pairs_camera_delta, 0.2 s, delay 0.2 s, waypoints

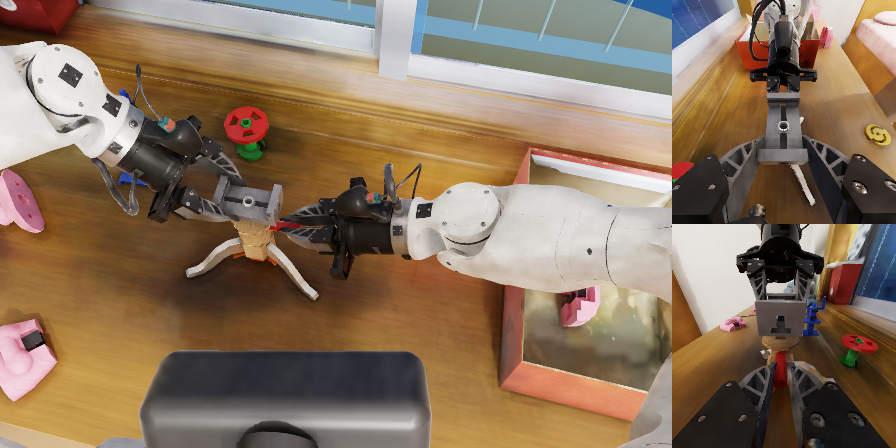R -62 7 865, -93 0 37, 19 -86 47, 14. L -137 -31 827, 70 46 54, -20 86 -48, 44. Camera 854, -1 -49 -87

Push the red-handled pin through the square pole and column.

R: position x=-6 y=-1 z=+1 rotation rx=-0.1 ry=-0.3 rz=+0.0 grip=-14 | L: position x=+0 y=-1 z=-1 rotation rx=+0.2 ry=-0.2 rz=-0.4 grip=-44
